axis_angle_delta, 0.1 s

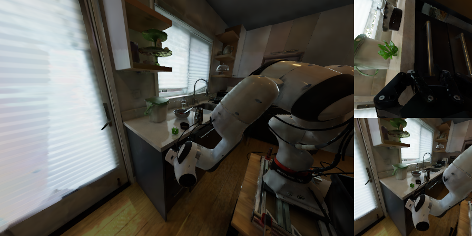R 561 212 -50, 73 -63 -28, -37 -2 -93, 42. Camera 159 659 413, 63 -69 -36, -74 -68 1

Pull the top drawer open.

position: -2.0 -0.4 -0.8; rotation: 0.47 0.88 -0.01 2.7; gripper: 4.2
